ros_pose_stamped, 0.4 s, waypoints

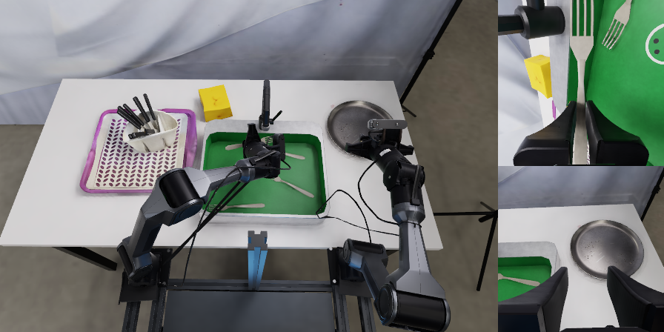R 283 -338 266, 80 -7 -60, -8 -100 1, 39. L 360 -1 123, 69 26 -67, -69 -5 -72, 10. Camera -170 3 974, 47 -1 -88, -2 -100 0
right_pose: {position: {x: 0.2832, y: -0.3385, z: 0.2659}, orientation: {x: 0.894, y: -0.033, z: 0.446, w: 0.020}}
right_gripper: {position: 0.0393}
left_pose: {position: {x: 0.3599, y: -0.0011, z: 0.1227}, orientation: {x: -0.697, y: 0.593, z: -0.196, w: 0.352}}
left_gripper: {position: 0.0096}

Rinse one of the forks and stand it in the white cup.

right_pose: {position: {x: 0.2832, y: -0.3384, z: 0.2658}, orientation: {x: 0.894, y: -0.033, z: 0.446, w: 0.020}}
right_gripper: {position: 0.0404}
left_pose: {position: {x: 0.3853, y: 0.0642, z: 0.1496}, orientation: {x: -0.611, y: 0.665, z: -0.117, w: 0.412}}
left_gripper: {position: 0.0000}
